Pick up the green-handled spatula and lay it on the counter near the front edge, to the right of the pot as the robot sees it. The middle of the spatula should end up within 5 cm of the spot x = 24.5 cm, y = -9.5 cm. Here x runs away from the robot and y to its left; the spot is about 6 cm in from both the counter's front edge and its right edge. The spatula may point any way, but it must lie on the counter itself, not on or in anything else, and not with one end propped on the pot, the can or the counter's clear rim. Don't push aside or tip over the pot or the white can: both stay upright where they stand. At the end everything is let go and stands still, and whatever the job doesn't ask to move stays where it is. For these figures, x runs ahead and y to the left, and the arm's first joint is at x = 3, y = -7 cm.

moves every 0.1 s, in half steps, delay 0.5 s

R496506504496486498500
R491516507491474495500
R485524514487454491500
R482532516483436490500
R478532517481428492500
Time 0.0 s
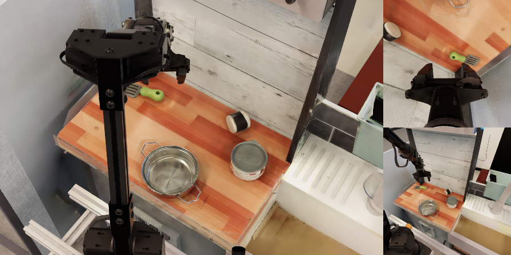C555 R486703417504597525400504501051

R478534515481426492500
R479534514481426496500
R481538510480426498500
R483538510484436500500
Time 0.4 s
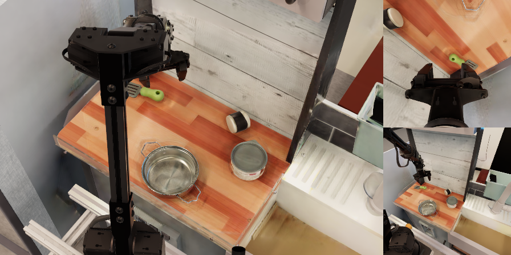C555 R486706419504598519406510468051

R485540508486444502500
R486540504490468501500
R490538503494490501500
R492524501
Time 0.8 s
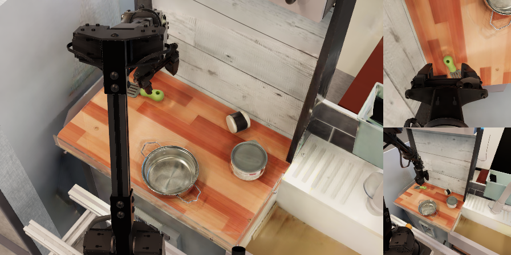C555 R483712422501600507438507422051

R492512499
R492506501
R492504501
R494504501
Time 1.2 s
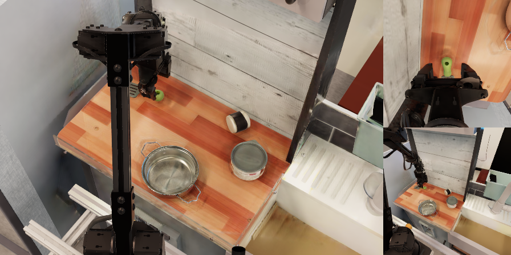C555 R482718423500600500460500408051

R494504501
R494502503
R496502500
hold
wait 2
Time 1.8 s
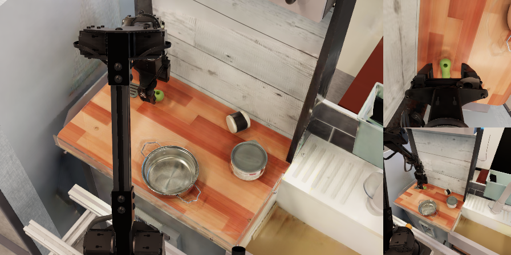C555 R482720422500600499461500408051

R496514502
R494528505
R494532505
R496526500
R498512502502500500460
R500502504502500500460
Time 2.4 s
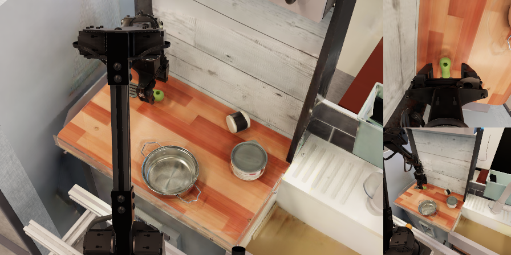C555 R481720423500600499461499408051

R500500502502500500462
R500500502502500500479
R500498502502500500479
R500498502502500500479
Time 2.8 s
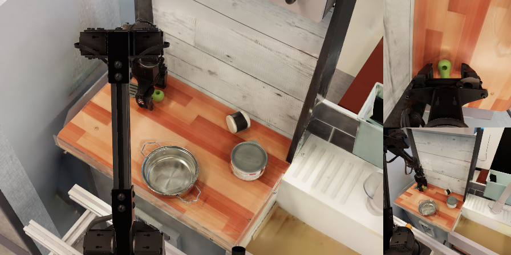C555 R480725423500600499462499408039

R500484500
R498470496
R500450496
R502434496
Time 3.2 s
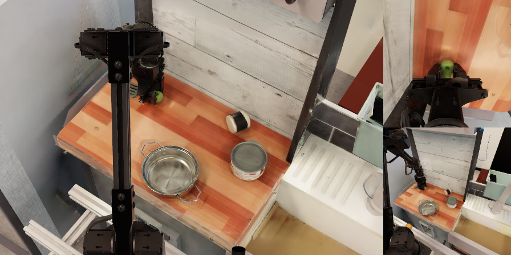C555 R480725423500600500462500408022

R503446492
R507464489
R507482489
R505492491
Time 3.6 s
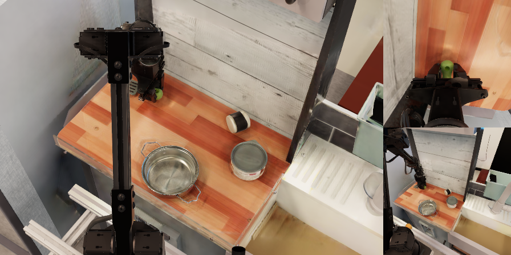C555 R480722424500600501462501408022

R506498495
R506498495
R506498495
R506498495
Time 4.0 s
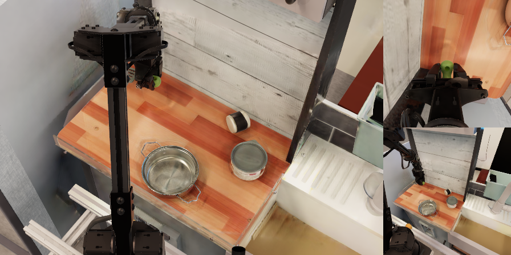C555 R480714423500600502462502408022

R506498495
R504498498
hold
hold
hold
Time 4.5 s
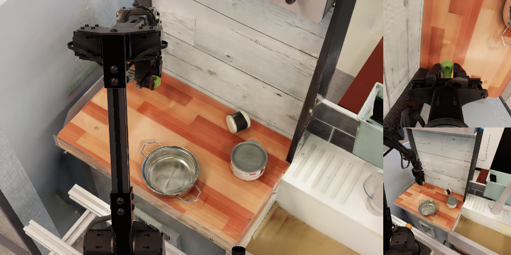C555 R480714423500600502462502408022

R512500481498506500490
R524500461500510500490
R537500439500516500490
R550496430502524500490
R558494425502532500490
R556494425502532500490
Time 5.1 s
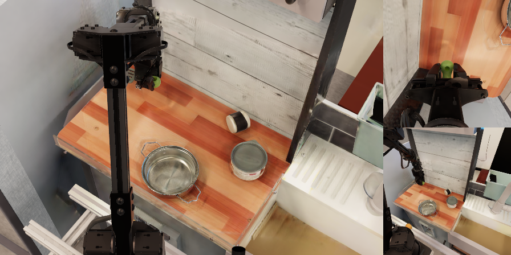C555 R480714421500600500462500408022

R556494425502534500490
R556494423502536500490
R556494423502534500490
R556494423502534500490
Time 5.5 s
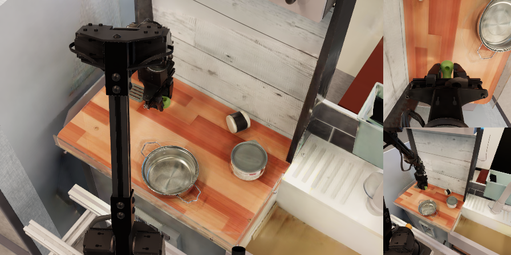C555 R487714407500600499450499413022

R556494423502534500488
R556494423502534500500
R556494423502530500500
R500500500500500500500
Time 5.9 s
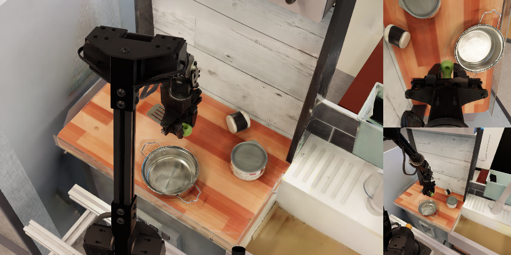C555 R497713392500600499433499426012

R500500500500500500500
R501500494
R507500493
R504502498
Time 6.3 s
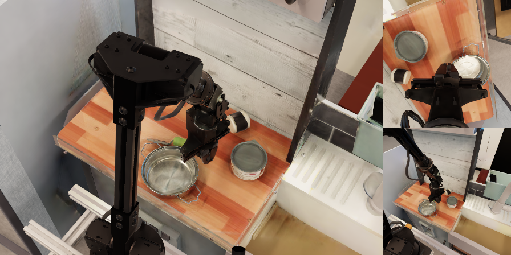C555 R507712377499600499419499441000

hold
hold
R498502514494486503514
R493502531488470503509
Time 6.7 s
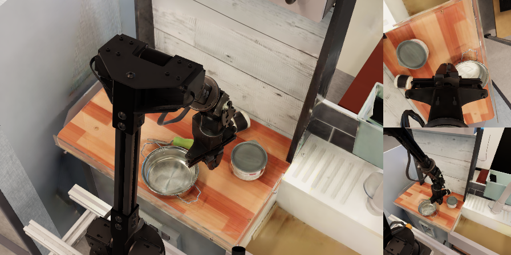C555 R507711378499600500419499441000

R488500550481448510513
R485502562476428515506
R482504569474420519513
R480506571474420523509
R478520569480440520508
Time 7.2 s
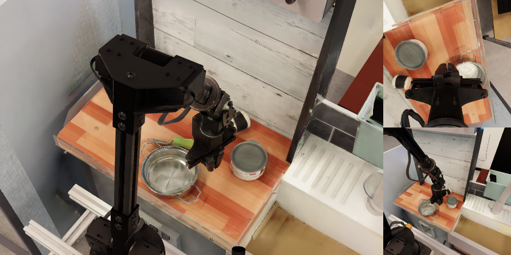C555 R507711378497600496423495436010

R477534565485458514500
R482538534493476507500
R487538508498492502500
R492522501
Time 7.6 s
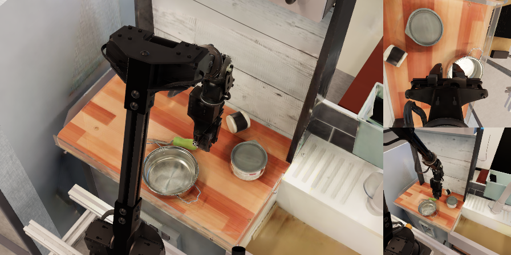C555 R504710390490596475468473409022

R496510502
R496502504
R496502504
R496502504
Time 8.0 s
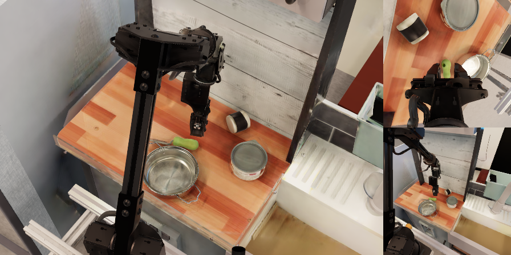C555 R502716397490594467486466407025

R496502504
R496502504
hold
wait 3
R498512496502498500500
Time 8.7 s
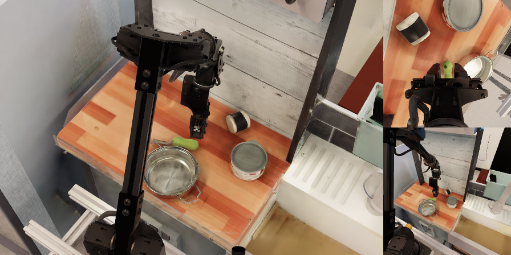C555 R501717397490594467487466407025

R495520491504498500500
R495522489504498500500
R495516489
R495512493
R497512492
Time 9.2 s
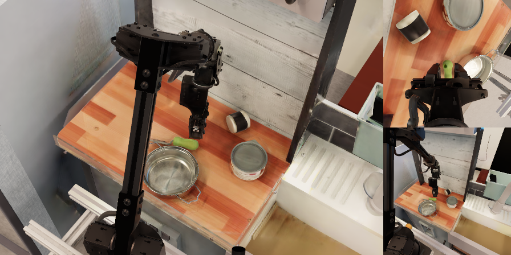C555 R501718398491594469487468406025

R497514490
R497510492
R497510494
R497514492
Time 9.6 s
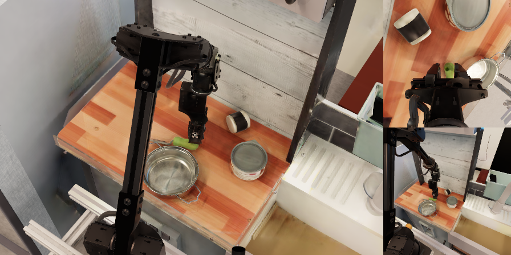C555 R501721397492595471488470405025

R497514494
R497510494
R497510494
R497510494
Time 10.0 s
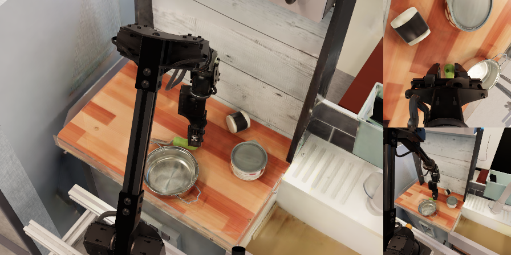C555 R501722396492595471488470405026

R497510494
R497510494
R497510494
R498508496
R500508498
R500506498
R498504496
R498492500
R498494500
R500494502
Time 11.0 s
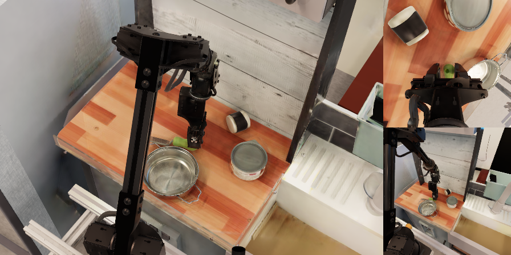C555 R501724396492595471488471405026

hold
hold
R496500502518502496500
R494504503533504492500
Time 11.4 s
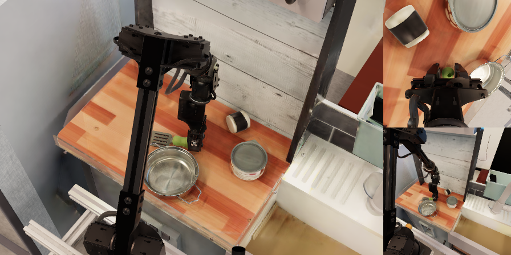C555 R501725395492595471488470405026

R496502500521502494474
R498498500506500497474
R500498504502500500479
R502498502502500500479
R502498504502500498479
R505484506
R505472506
